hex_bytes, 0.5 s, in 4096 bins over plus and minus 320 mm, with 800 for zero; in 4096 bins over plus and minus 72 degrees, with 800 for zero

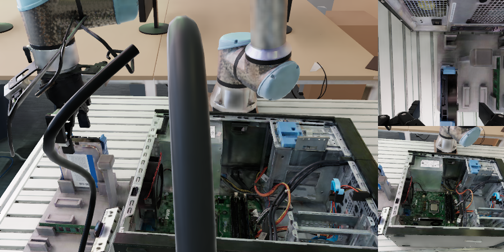R -238 416 546, 0 100 0, -8 0 -100, 87. Camera 567, 0 57 82, 100 0 0

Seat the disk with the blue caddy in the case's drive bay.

7FF7FF7FC800800800EA2
